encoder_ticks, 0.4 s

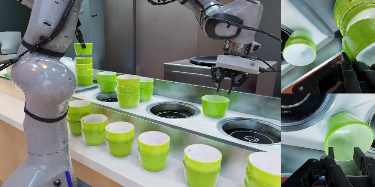R joints -10 19 -23 -104 35 122 -71, 600 -625 114, 27 26 -93, -34 93 16, 40. L joints -7 -8 -6 -121 -4 135 29, 585 206 249, 34 -12 -93, 63 76 14, 6. Camera -308 -920 345, 76 60 -27, 62 -79 0
1929,2269,1784,868,2446,3441,1241,40,1971,1959,1977,666,2000,3582,2381,6

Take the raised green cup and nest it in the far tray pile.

1911,2313,1782,912,2457,3437,1253,40,1979,1964,1981,669,2012,3590,2370,0
